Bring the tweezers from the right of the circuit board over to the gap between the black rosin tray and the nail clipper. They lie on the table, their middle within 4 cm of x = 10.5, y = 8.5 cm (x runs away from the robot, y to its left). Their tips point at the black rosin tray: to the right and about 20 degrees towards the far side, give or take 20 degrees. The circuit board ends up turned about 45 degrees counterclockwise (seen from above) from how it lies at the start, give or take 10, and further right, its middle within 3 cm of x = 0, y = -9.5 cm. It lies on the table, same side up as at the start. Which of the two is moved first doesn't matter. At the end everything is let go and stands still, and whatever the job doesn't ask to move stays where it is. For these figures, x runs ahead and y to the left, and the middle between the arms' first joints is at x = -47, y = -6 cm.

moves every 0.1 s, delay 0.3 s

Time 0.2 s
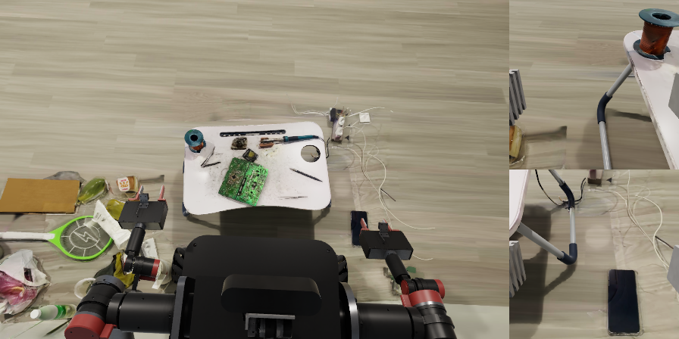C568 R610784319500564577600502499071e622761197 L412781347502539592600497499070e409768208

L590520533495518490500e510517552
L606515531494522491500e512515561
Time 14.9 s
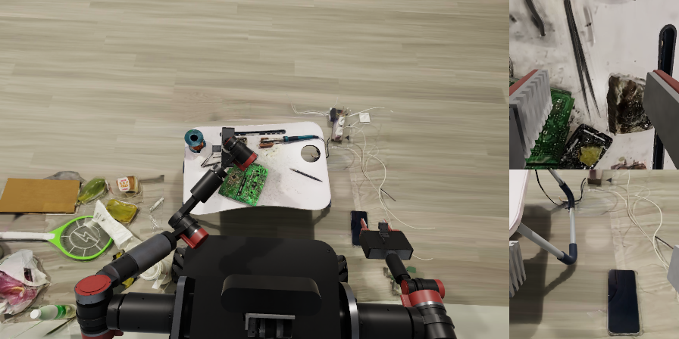C568 R610784319500564577600502499071e622761197 L475793389488593534511468594044e448741306

L499500500493549516500
L499500500493548517500
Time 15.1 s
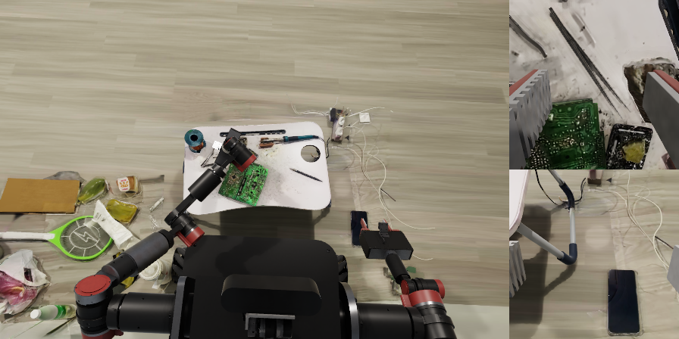C568 R610784319500564577600502499071e622761197 L475793389487594533549477584044e445741308

L499500501493548517500
L499500500493549516500
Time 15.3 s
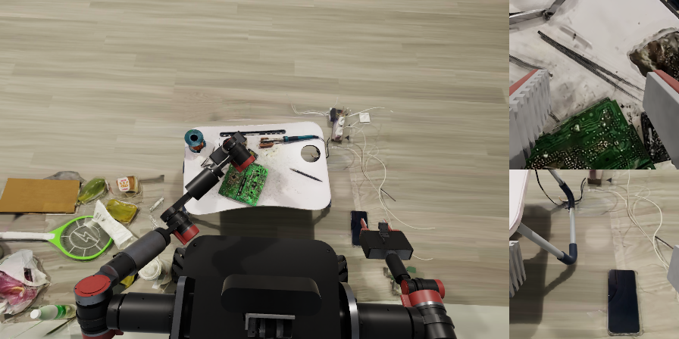C568 R610784319500564577600502499071e622761197 L475794389488594532580490560044e442740310

L500500500493548516500
L499500501496526509500
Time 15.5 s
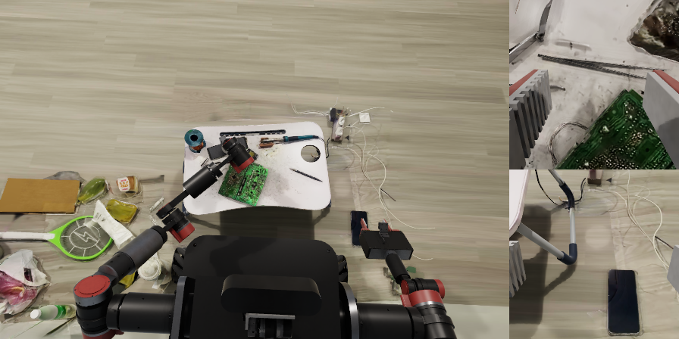C568 R610784319500564577600502499071e622761197 L475794388487594532596504526044e438739312

L498499500499504502500
L500500500
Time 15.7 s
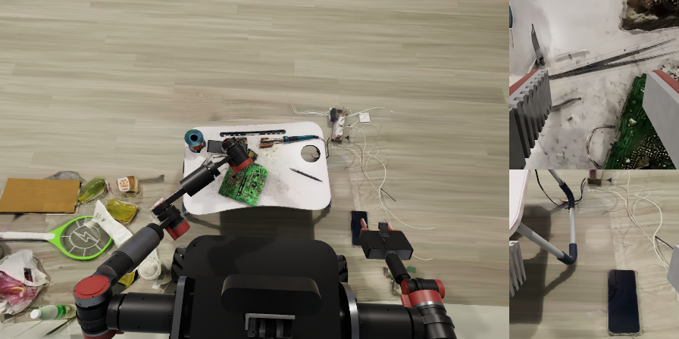C568 R610784319500564577600502499071e622761197 L475794388488594532598517487044e436737314

hold
hold
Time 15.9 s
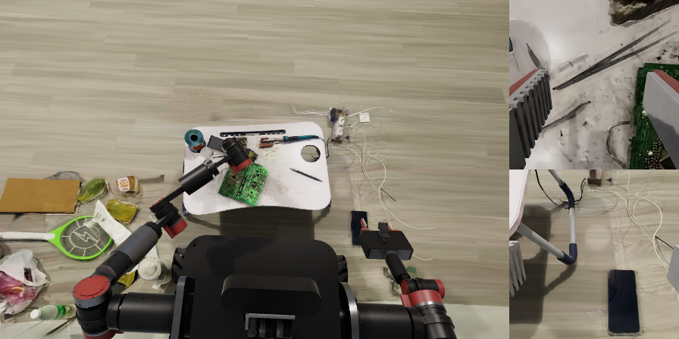C568 R610784319500564577600502499071e622761197 L475793388488594533594521474044e434736315

hold
hold
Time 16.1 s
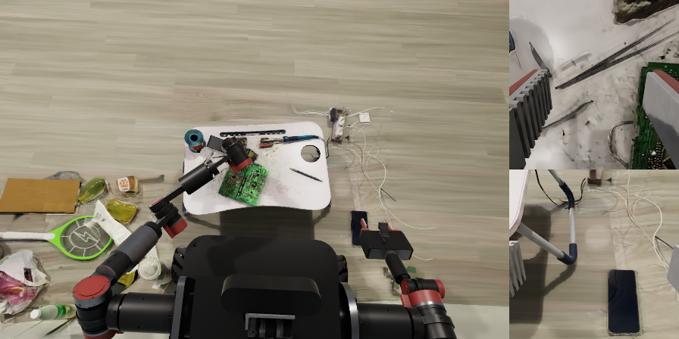C568 R610784319500564577600502499071e622761197 L474794389487594532594522474044e434736315

L499500500500501500500e498502500
L499500499499504500500e496501500
L500501498498507501500e495500501
L499503496497510502500e494500502
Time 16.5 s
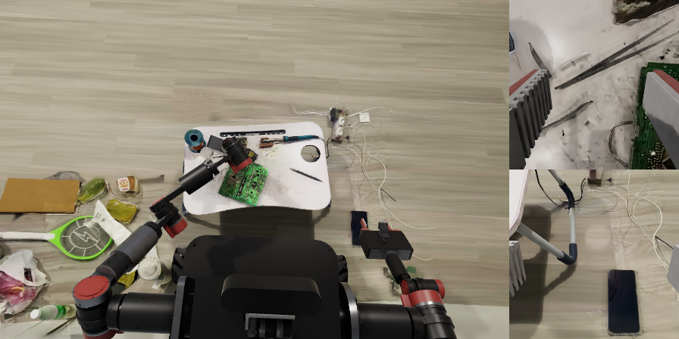C568 R610784319500564577600502499071e622761197 L474793389487594532594522474044e434736315

L499503495496514502500e492499502
L499504495496516502500e490499503
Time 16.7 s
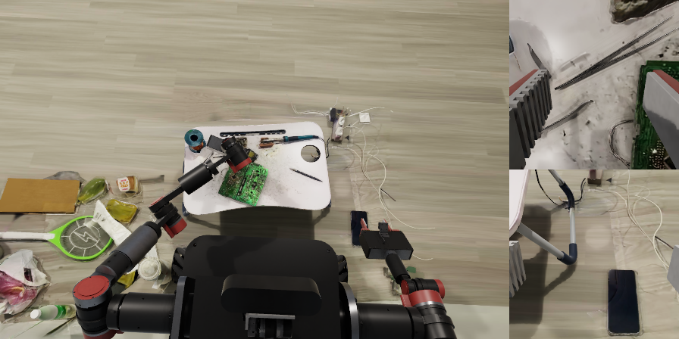C568 R610784319500564577600502499071e622761197 L474794388488594532593522470044e434736316

L498504493495518503500e489498503
L497504492494521503500e489497503
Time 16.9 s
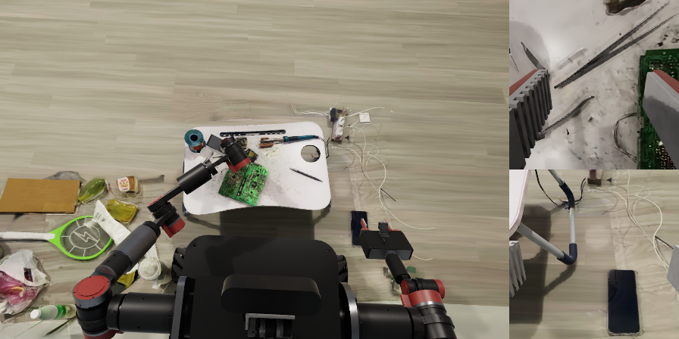C568 R610784319500564577600502499071e622761197 L474794387489595531591522464044e433736316

L497504491494522502500e487498503
L497505489494523502500e486497503
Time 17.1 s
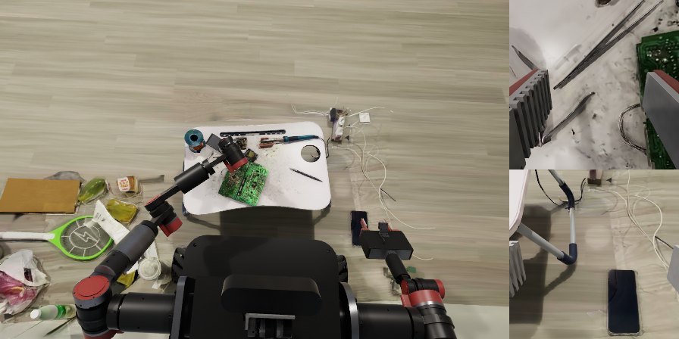C568 R610784319500564577600502499071e622761197 L474795386491596528583523449044e430736317

L497505488494525502500e486496503
L497505487494525502500e486496503
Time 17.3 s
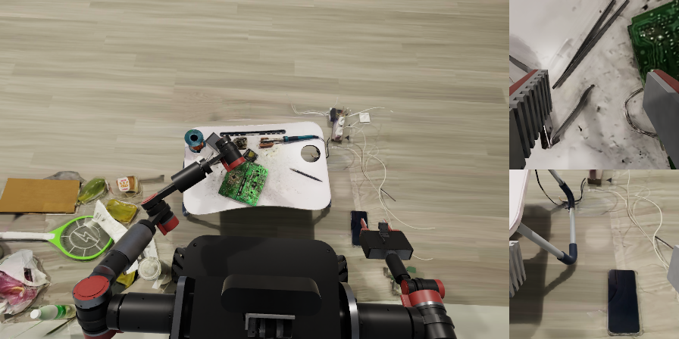C568 R610784319500564577600502499071e622761197 L473796384493597525572522435044e428735317

L496505486494525502500e487495503
L496504486494525501500e486495503
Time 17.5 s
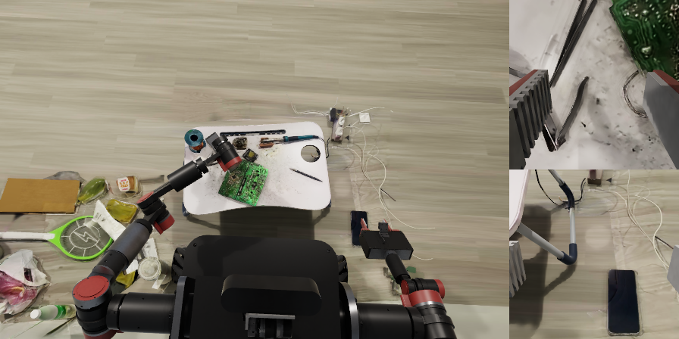C568 R610784319500564577600502499071e622761197 L473797381496598522558520421044e424735318

L496504485494525500500e486496502
L495503485494524500500e487496502
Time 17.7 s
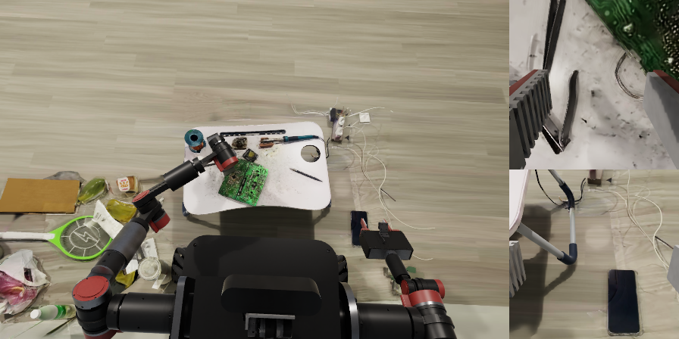C568 R610784319500564577600502499071e622761197 L472798378498598518541517410044e421734319

L495503485494522500500e488496502
L496502485495521499500e488496501
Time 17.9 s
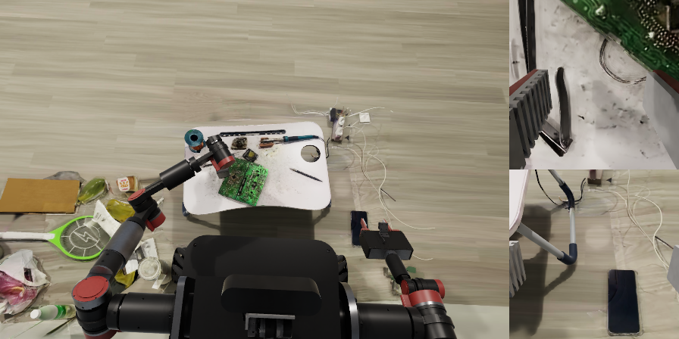C568 R610784319500564577600502499071e622761197 L471799376500599514527514405044e419733319

L496502485496520499500e487496501
L496502487496517499500e489497501
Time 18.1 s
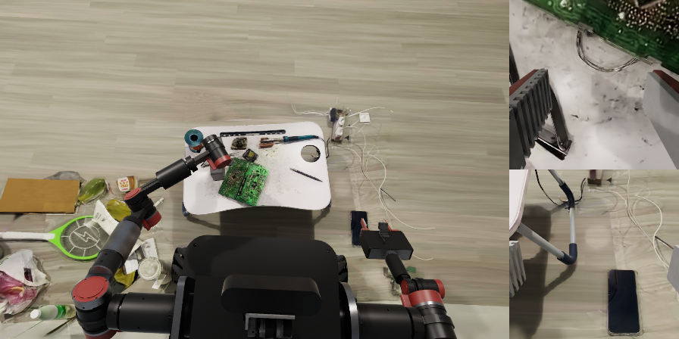C568 R610784319500564577600502499071e622761197 L470800372502600508505508400044e415732320

L497502489497514498500e491498500
L497501491498511498500e492498500
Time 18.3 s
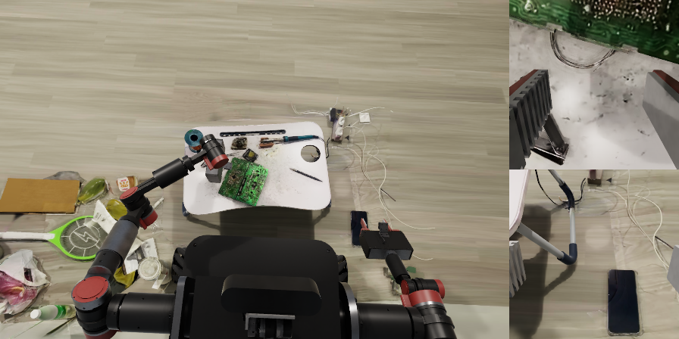C568 R610784319500564577600502499071e622761197 L469800369504600504488505401044e413731320

L497501493498508499500e495498500
L499500496499505500500e499499500
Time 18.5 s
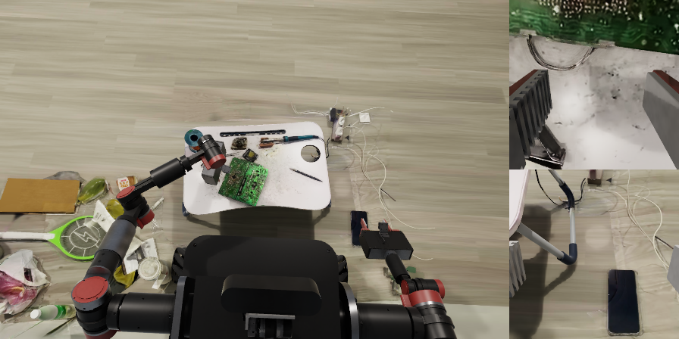C568 R610784319500564577600502499071e622761197 L468801366505600501476502403044e411730321

Le500500500
hold
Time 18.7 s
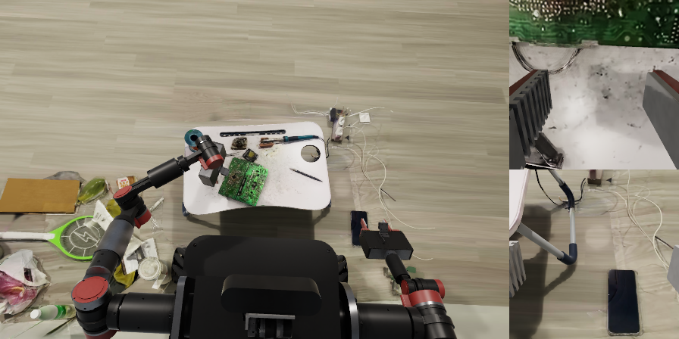C568 R610784319500564577600502499071e622761197 L467801364506600499469501405044e409730321

hold
hold
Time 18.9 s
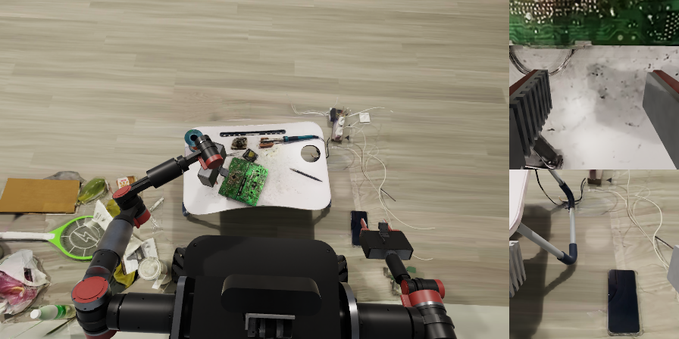C568 R610784319500564577600502499071e622761197 L467801364506600498467500406044e409730321

hold
L500506503
L500511506
L499510505
L500510504e512517492
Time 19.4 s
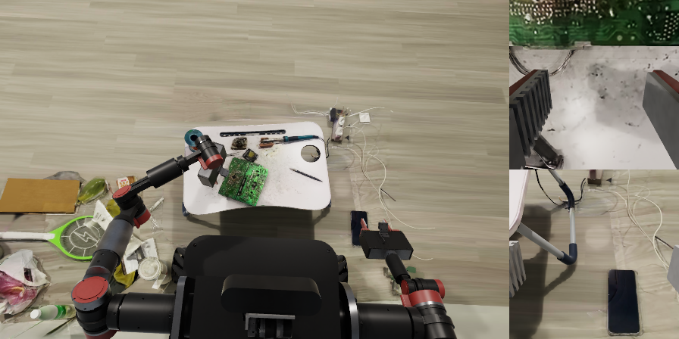C568 R610784319500564577600502499071e622761197 L467801364506600498466501406044e409730321

L501512504e515521490
L501512501
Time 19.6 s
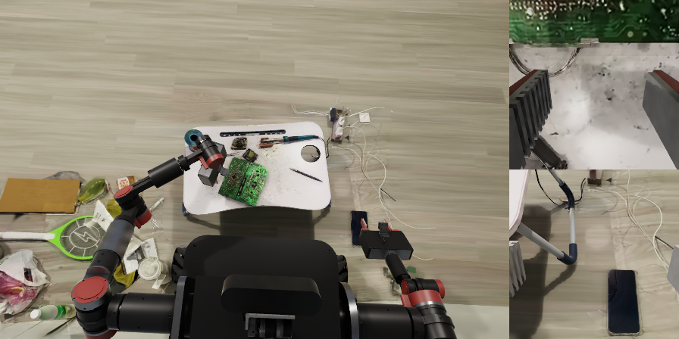C568 R610784319500564577600502499071e622761197 L467803365506600498466501406044e410731320

L505509498
L509509497
